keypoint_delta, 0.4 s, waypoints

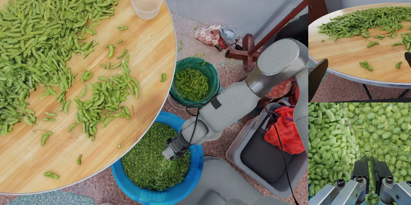R 66 996 -23, -29 92 -25, -63 1 78, 9. L -304 612 -213, -51 29 81, 85 0 53, 100. Camera 1517, 1 97 22, 100 -1 0

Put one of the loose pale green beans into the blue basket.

R499516503497500505503500498 L500500500504500502496500498
